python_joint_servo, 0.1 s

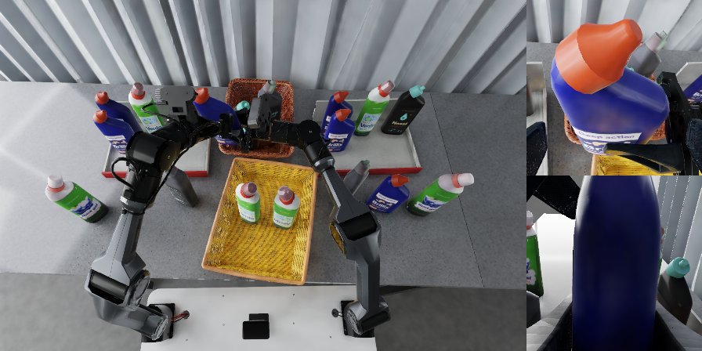R joints 21 127 -121 86 57 -91, 463 82 275, 19 98 -6, 98 -19 4, 43. L joints -24 101 -124 0 65 -20, 428 107 347, 75 -29 -59, -19 -96 23, 100. Camera -4 -8 926, 44 -1 -90, -2 -100 1
right.servo_j([0.365, 2.216, -2.105, 1.493, 0.996, -1.583])
right.gripper.move(0.043)
left.servo_j([-0.412, 1.770, -2.157, 0.008, 1.134, -0.351])
left.gripper.move(0.100)

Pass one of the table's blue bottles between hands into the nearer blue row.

right.gripper.move(0.000)
left.servo_j([-0.419, 1.846, -2.170, 0.019, 1.081, -0.348])
